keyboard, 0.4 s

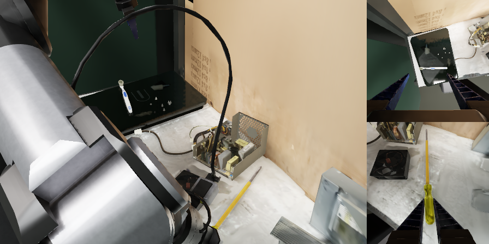R 46 699 569, 34 76 54, 85 0 -53, 24. L -145 472 1144, 25 97 7, 28 0 -96, 102. Camera 716, 0 57 82, 100 0 0

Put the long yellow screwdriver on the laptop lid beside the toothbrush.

R> x24
